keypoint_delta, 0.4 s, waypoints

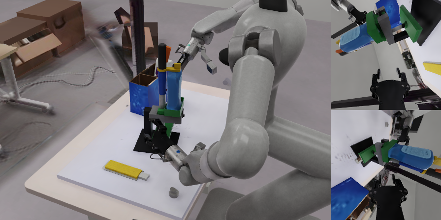R 20 703 1315, -52 50 -69, -11 -84 -53, 38. L -51 747 1042, -54 -7 84, -31 94 -12, 60. Camera 935, 0 54 84, 100 0 0

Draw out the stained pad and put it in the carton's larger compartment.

R489524497550533505487532521 L498503499493550473419534454
